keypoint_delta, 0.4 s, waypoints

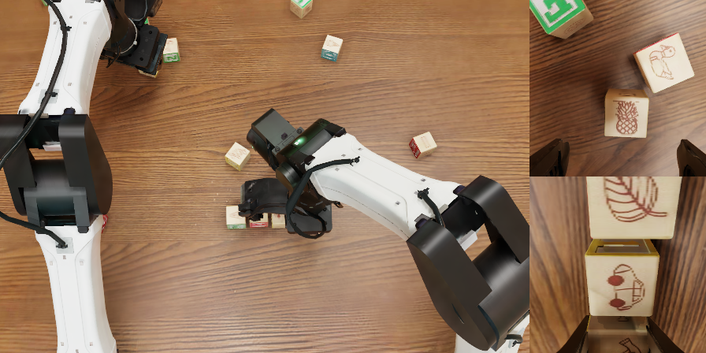R 62 864 240, 1 100 -2, -3 2 100, 30. L -211 829 505, 7 97 24, 96 0 -29, 62. Camera 890, 0 94 33, 100 0 0

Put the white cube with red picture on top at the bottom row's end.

R499499501500501511500500488 L503510505505499499497499504
